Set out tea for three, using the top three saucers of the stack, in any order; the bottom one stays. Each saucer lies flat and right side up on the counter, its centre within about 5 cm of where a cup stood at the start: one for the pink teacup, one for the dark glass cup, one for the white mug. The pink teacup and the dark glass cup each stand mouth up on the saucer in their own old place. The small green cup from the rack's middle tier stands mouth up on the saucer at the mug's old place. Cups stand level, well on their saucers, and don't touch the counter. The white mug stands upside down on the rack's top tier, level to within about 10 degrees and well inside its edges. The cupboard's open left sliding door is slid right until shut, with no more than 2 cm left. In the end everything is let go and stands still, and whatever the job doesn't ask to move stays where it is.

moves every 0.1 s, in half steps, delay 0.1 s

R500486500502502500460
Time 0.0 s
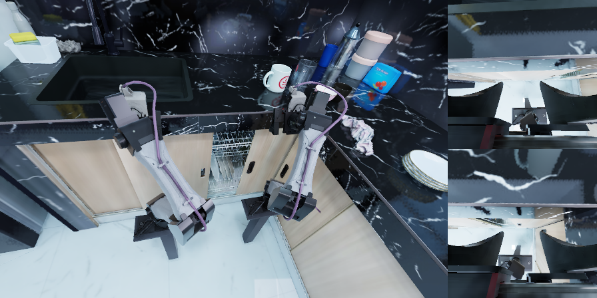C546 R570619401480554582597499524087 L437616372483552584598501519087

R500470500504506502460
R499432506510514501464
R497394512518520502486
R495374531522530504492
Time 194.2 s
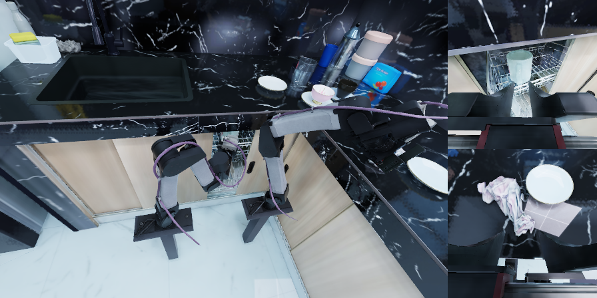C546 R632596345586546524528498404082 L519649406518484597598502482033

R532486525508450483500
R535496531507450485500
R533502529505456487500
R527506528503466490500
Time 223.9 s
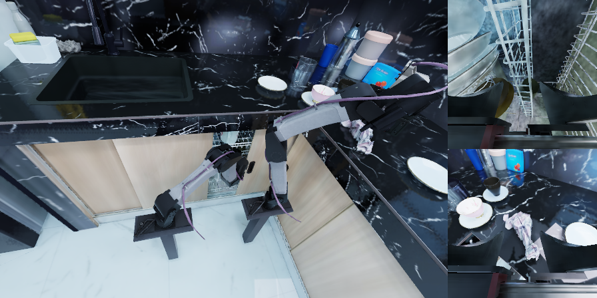C546 R630576374567521571573499432086 L535710445470508595509401511087

hold
hold
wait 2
L504500502500502502500
L509498505500506502500
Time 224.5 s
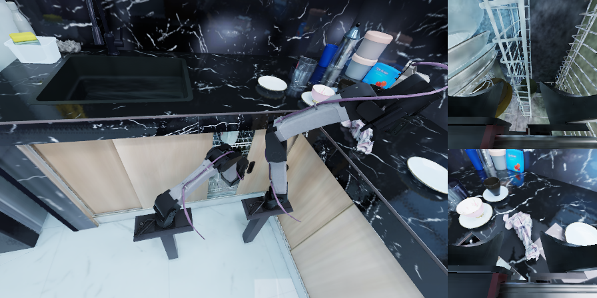C546 R630576374567521571573499432086 L535709446470508595508401511087

L515498511498510504500
L521498514499516508500
L526500518499518512500
L526504520497520516500
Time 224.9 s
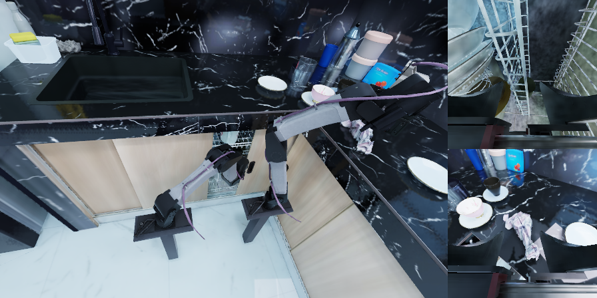C546 R630576374567521571573499432086 L537708447472506596508401509087

L520508518496518518500
L514506519496516518500
L503508516494510519500
L495512511492508521500
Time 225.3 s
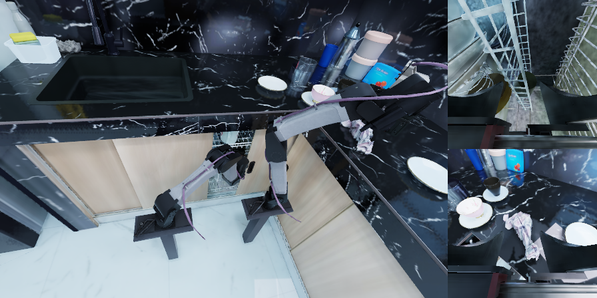C546 R630576374567521571573499432086 L541708448480506598514401509087

L491514509492506521500
L491514507490504523500
L488514505492502519500
L488508505493502513500
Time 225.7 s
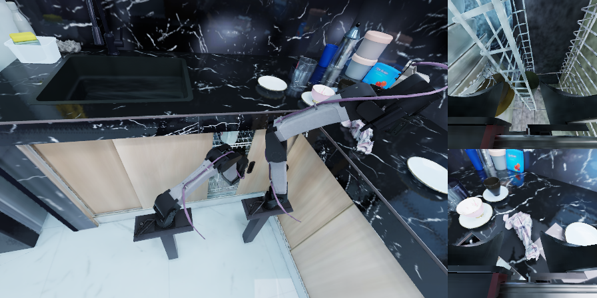C546 R630576374567521571573499432086 L541710448481507598521403511087

L482506506495500511500
L478506506495498511500
L474508504493494511500
L470510505493492511500
L468510505493492513500
L464508503493490513500
L460510504491488513500
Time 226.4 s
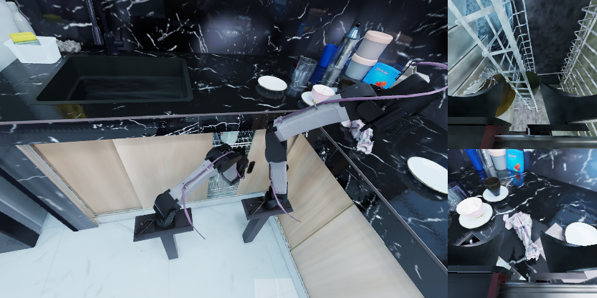C546 R630576374567521571573499432086 L541710448480507598522403511087

L458512504491488513500
L458510502491488513500
L456510502491486513500
L454510500491486513500
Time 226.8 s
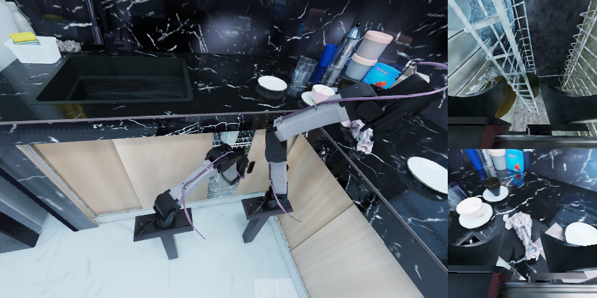C546 R630576374567521571573499432086 L539710448477507597522403512087

L454510498491486513500
L453512496489488513500
L455510496489488515500
L457510496489488515500
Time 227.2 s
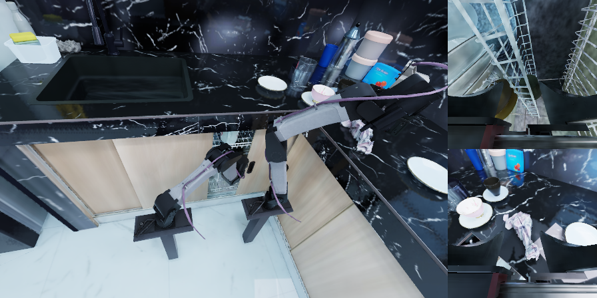C546 R630576374567521571573499432086 L536710448471507596523404514087

L459510496491490515500
L463508495491490515500
L465508495489492515500
L472504497489494515500
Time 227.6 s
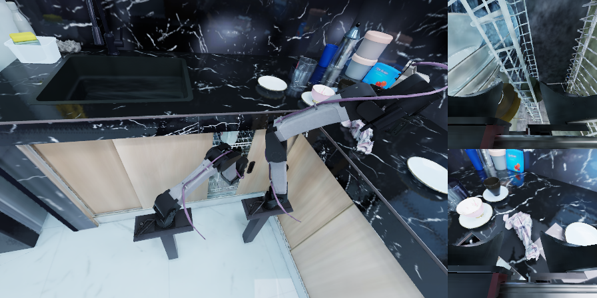C546 R630576374567521571573499432086 L532711448465508593524404517087

L476502496491496513500
L484496499493498511500
L490494501495502509500
L492494501495502509500
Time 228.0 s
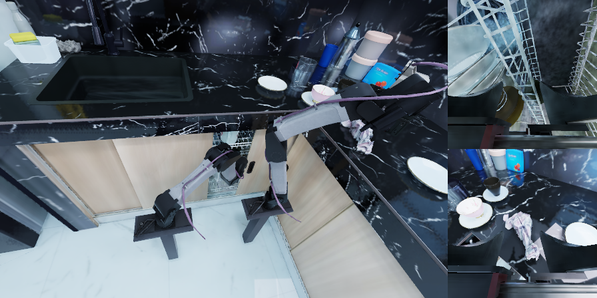C546 R630576374567521571573499432086 L530713447462508592526406519087

L492494501493502509500
L492494501493502509500
L494490503495502507500
L501486506
L503484506
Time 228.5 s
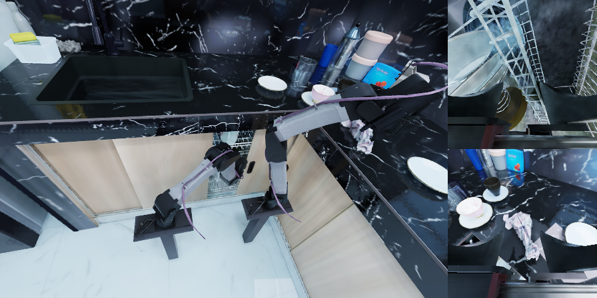C546 R630576374567521571573499432086 L528714446461509591530407523087

L503486508
L501488508
L500492504
hold
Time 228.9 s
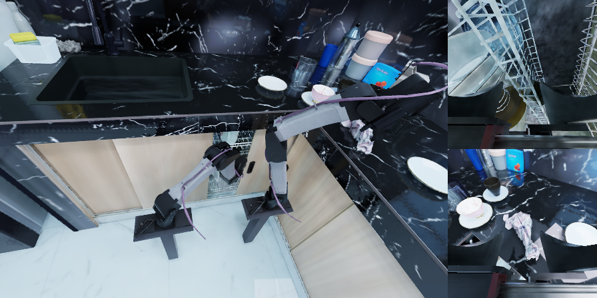C546 R630576374567521571573499432086 L529712447463510592532408523087

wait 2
L502498500502500498500
L502496502502502498500
L506498503500506500500
L509498507498510502500
L511498509496512502500
L511500511494514505500
L511502509494514505500
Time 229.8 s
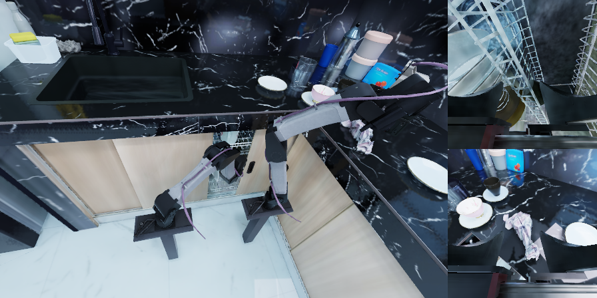C546 R630576374567521571573499432086 L530712448465510593532408522087

L511506509494512505500
L511508507497510506500
L513510507497510506500
L515510507497510506500
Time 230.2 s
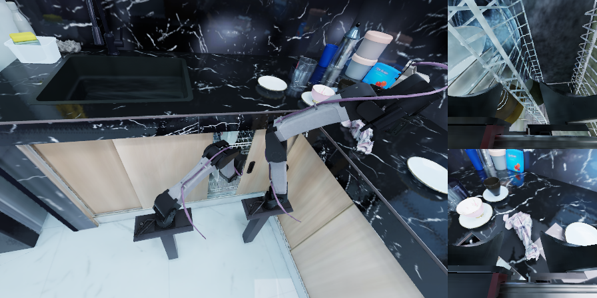C546 R630576374567521571573499432086 L530711449468511594532408522087

L517512506496512504500
L517512506496512504500
L516512504496510504500
L516512503496510504500
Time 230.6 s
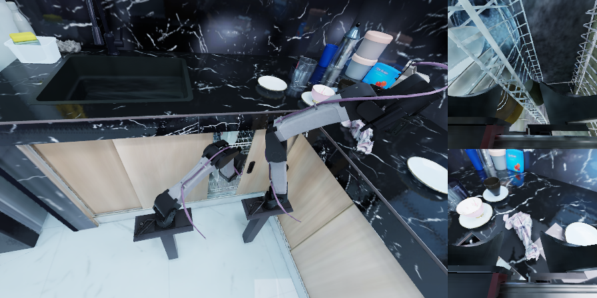C546 R630576374567521571573499432086 L530711450469511594533408522087

L514512503496510504500
L514512503496510504500
L514512501496508504500
L512514497496506504500
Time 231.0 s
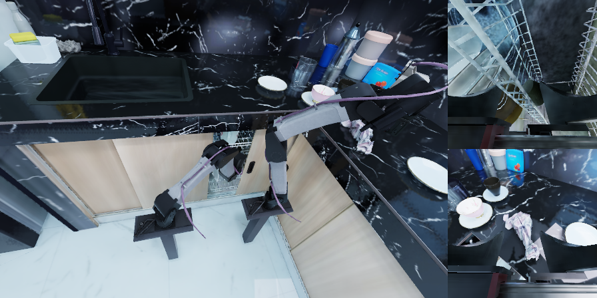C546 R630576374567521571573499432086 L531710451471511595533408521087

L506514495496504504500
L500516496
L498516496
L498516496
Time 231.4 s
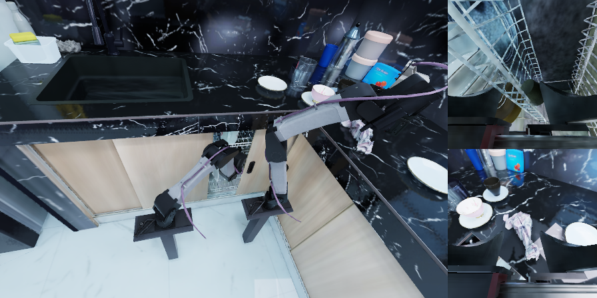C546 R630576374567521571573499432086 L532710451472511595533408520087

L498516496
L498516496
L498514496
L498514496
L498512496
L498512496
L498512496
L498512496
L498512496
L498512496
L498512496
L498510496
L498510496
L498510496
L498510496
L498510496
L498510496
L494510497
L491510495498498502500
L487512495498496502500
L484512496498492502500
L479512494496490502500
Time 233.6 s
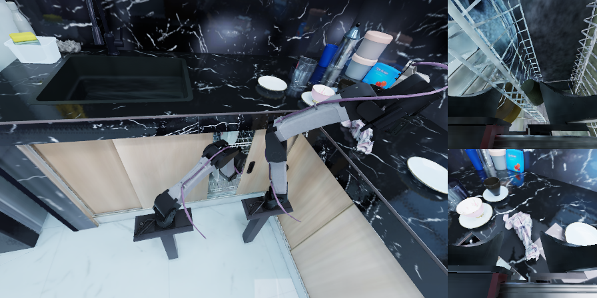C546 R630576374567521571573499432086 L532710451472511595533408520087

L475512494496490504500
L475510494496490504500
L476510496495490507500
L476508496496492504500
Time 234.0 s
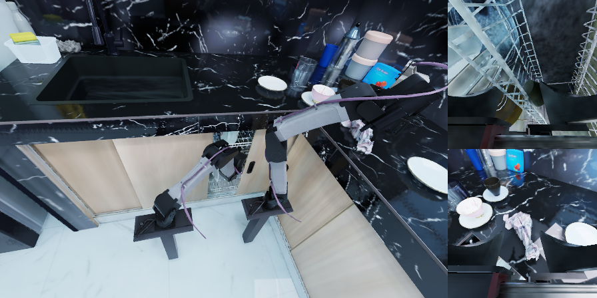C546 R630576374567521571573499432086 L530711451469511594533408521087

L478506498496492504500
L482506502496494502500
L484504505
L487502509498496498500
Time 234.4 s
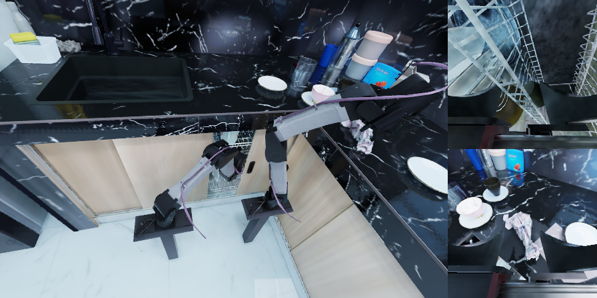C546 R630576374567521571573499432086 L530711451468511594532408522087

L487500513498498498500
L488500517498498496500
L490500521498500496500
L492498519499500494500
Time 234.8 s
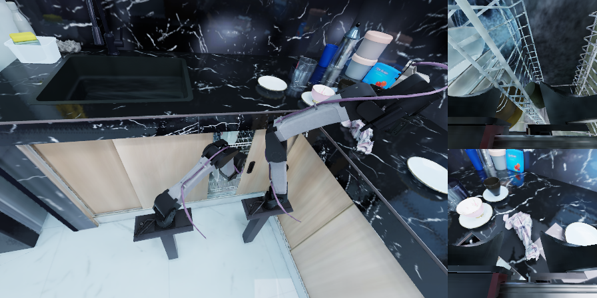C546 R630576374567521571573499432086 L530711452467512594531408523087

L498494518501502492500
L509480515507502487500
L525464514512502483500
L533456511518502478500
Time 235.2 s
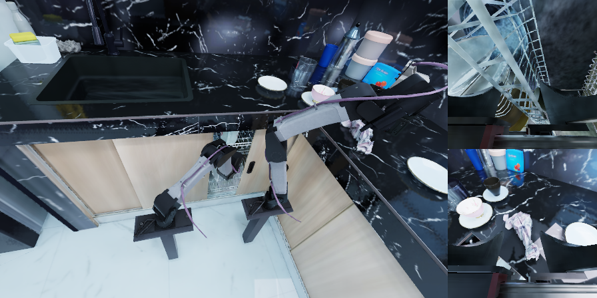C546 R630576374567521571573499432086 L525716453465515592532409527087

L535452511522502476500
L537450509520504476500
L537450507518502478500
L535452507516502478500
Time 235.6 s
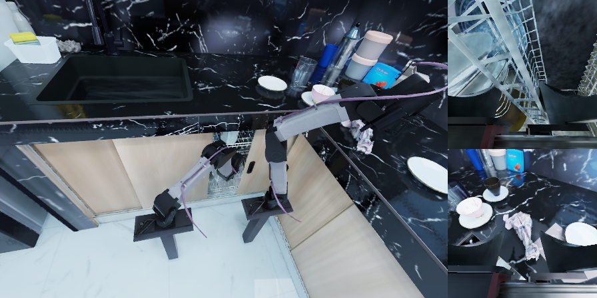C546 R630576374567521571573499432086 L526716454465513593529407524087

L533452507516502480500
L531454507514502481500
L529456505514502481500
L529456505512502483500
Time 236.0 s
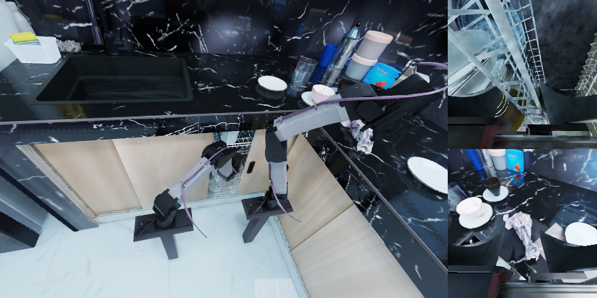C546 R630576374567521571573499432086 L527715454465512593528407522087

L525460506511502485500
L513466507509500489500
L505470508507498493500
L499474508506498495500
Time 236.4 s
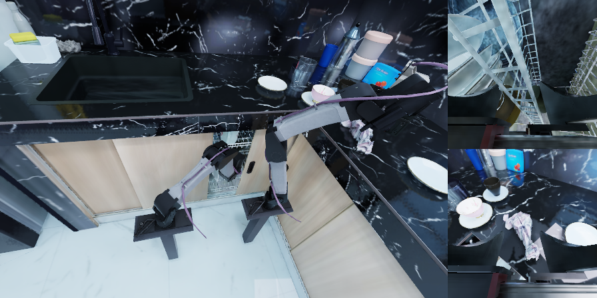C546 R630576374567521571573499432086 L530713454469511594523405519087

L495476509504496498500
L493478509504496498500
L493478509504496498500
L493478509504496498500
L495480507
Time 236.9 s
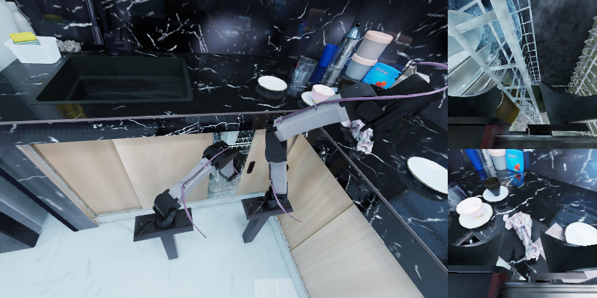C546 R630576374567521571573499432086 L531713454469511595523404518087

L497480506
L498484504
L496490502
L496498502
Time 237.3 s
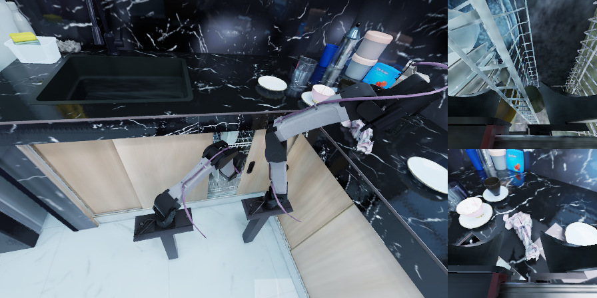C546 R630576374567521571573499432086 L531711454469510595521404517087

L496502500
L496502500
L496502500
L496502500
L496502500
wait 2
L500502496
L499504492
L502504482
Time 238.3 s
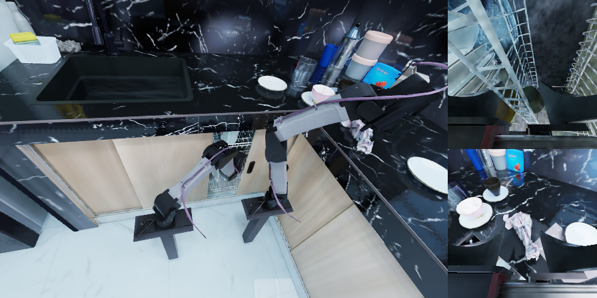C546 R630576374567521571573499432086 L531710454469509594521404517087

L505506471502500502500
L505508463500500504500
L506514455495502507500
L512520453491506511500
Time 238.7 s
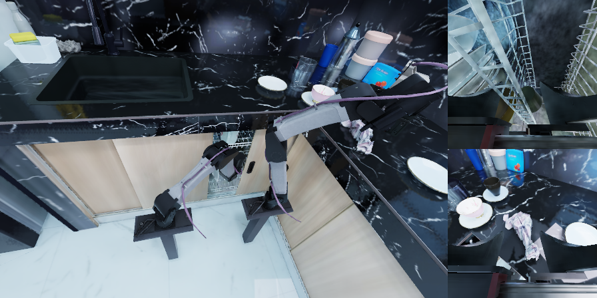C546 R630576374567521571573499432086 L531709452467508594520403515087

L514510459491506509500
L511506471495506507500
L514508475493508509500
L514512475491510511500
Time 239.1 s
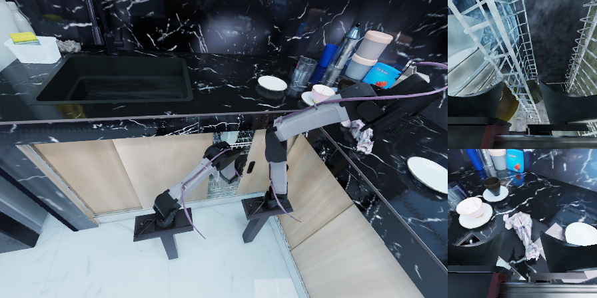C546 R630576374567521571573499432086 L532710448469509595524404517087

L516514472491510511500
L522514476489514513500
L524518480488518517500
L523518486488520517500
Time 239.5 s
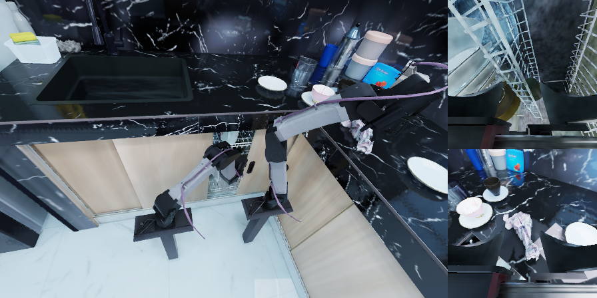C546 R630576374567521571573499432086 L533710447470510595528406519087

L521520490490518517500
L517518488491516513500
L511518489493512509500
L509516489495510507500
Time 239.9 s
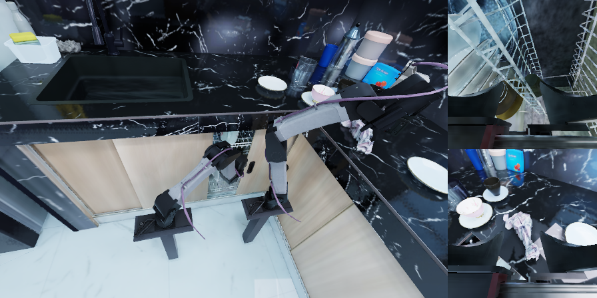C546 R630576374567521571573499432086 L535710447475511596534408520087

L507516487494508505500
L507514487494506505500
L507514487494506503500
L503512490496504502500
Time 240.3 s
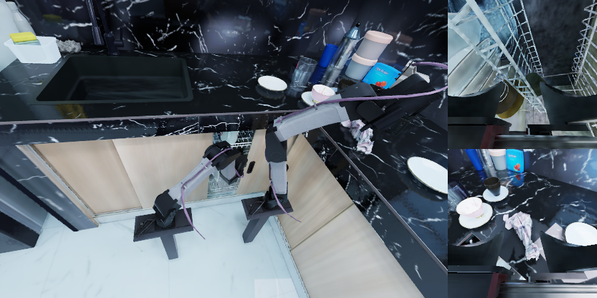C546 R630576374567521571573499432086 L535711446476512596536409520087

L505506493
L506502495
L506500495
L504500498
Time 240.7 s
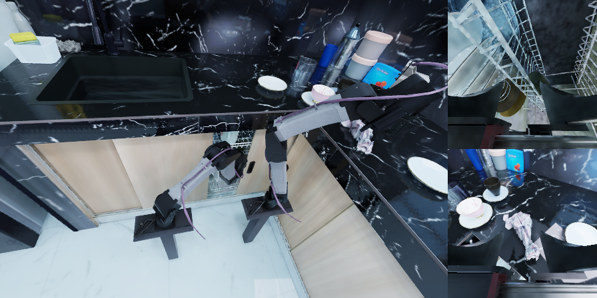C546 R630576374567521571573499432086 L535712445478513597537410521087

hold
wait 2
L500500502
L502500502
L504500502
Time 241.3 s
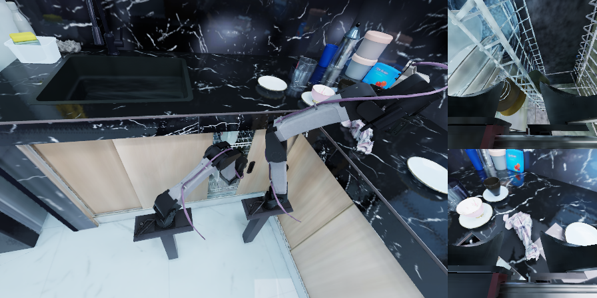C546 R630576374567521571573499432086 L536712445478513597538410521087

L506498503
L503498506
L501496506504498498500
L497496508504496498500
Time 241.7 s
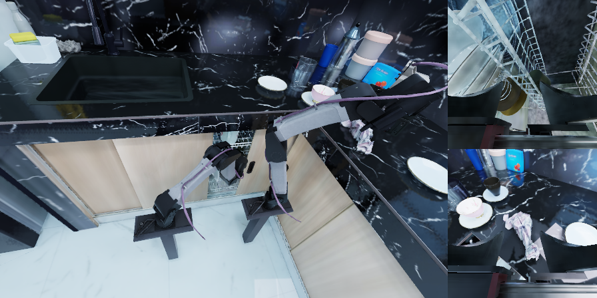C546 R630576374567521571573499432086 L536713445478514597538410522087

L491496511504494498500
L487498513504492500500
L483498516504490500500
L481498516504488500500
L479500516504486500500
L477502516504488500500
L477506514502488500500
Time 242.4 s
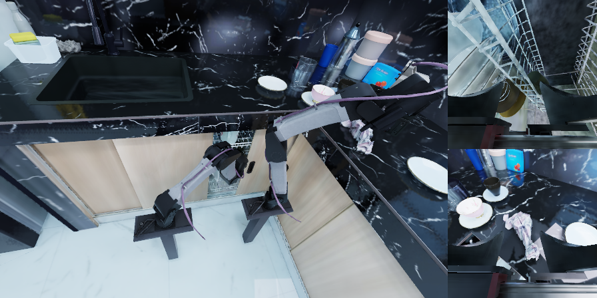C546 R630576374567521571573499432086 L535712446476513596537410521087

L477508514502490500500
L479508514502490500500
L481508514502492500500
L483508512502492500500
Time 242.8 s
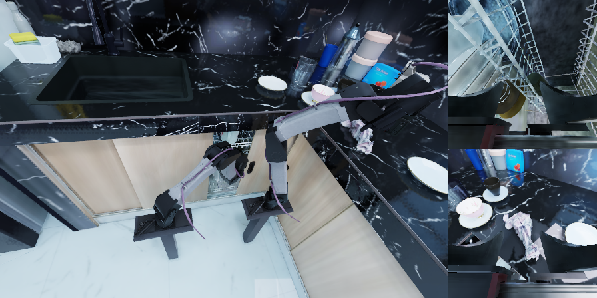C546 R630576374567521571573499432086 L535711446475513596537410522087

L483510512502492500500
L483512508500494500500
L486518503
L492520497
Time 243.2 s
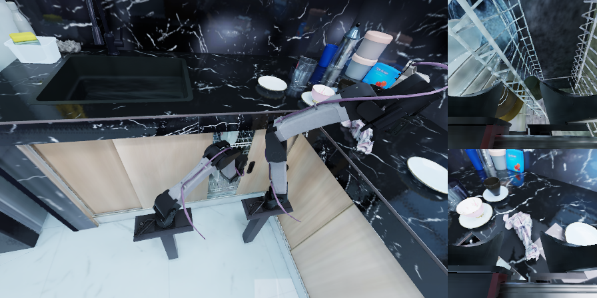C546 R630576374567521571573499432086 L533710448472511595535409521087

L496518496
L498514496
L500510498
L502508498
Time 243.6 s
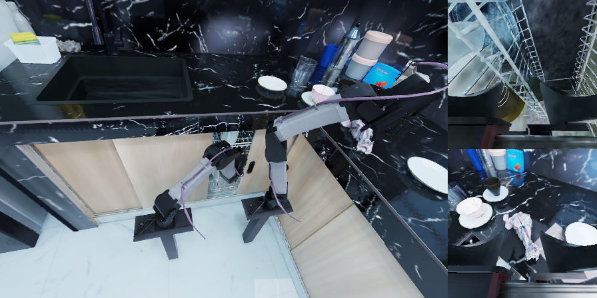C546 R630576374567521571573499432086 L532711448471511595535409522087

L502508498
L502508498
L500508498
L500508498
L502508496
L502506498
L500506498
L500506498
L500504498
L500504498
L500504498
L500504498
L500504498
L500504498
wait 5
L502500498502500496500
L506498495505500491500
L509496493509500485500
L515492493510500479500
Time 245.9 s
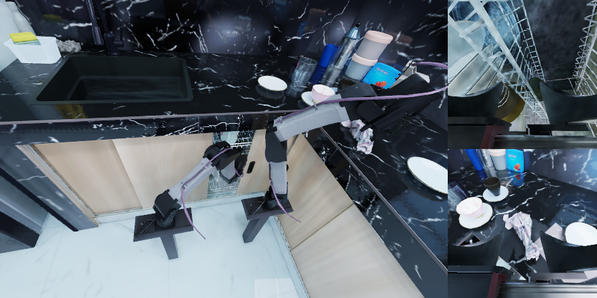C546 R630576374567521571573499432086 L532712448471511595534408521087

L517490490504504484500
L523486486503506490500
L525476486503508492500
L527478483498510500500
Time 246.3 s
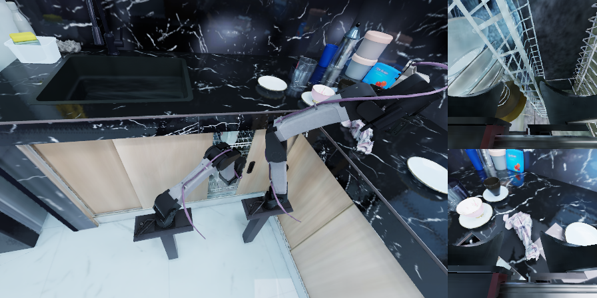C546 R630576374567521571573499432086 L532714447472512595532407521087

L528482479493514509500
L526482481493514513500
L527484485494514517500
L527486485495514513500
